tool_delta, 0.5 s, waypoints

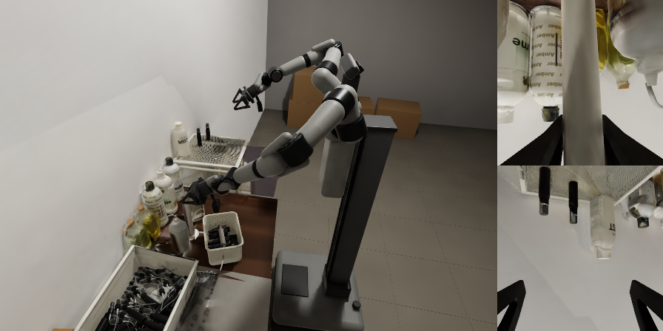R -66 596 1416, -80 58 -10, 12 -1 -99, 89. L -249 773 898, -81 57 10, -13 -1 -99, 31. Camera 982, 0 56 83, 100 0 0

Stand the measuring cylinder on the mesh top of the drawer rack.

R500500500500500500501 L488496491501500500469
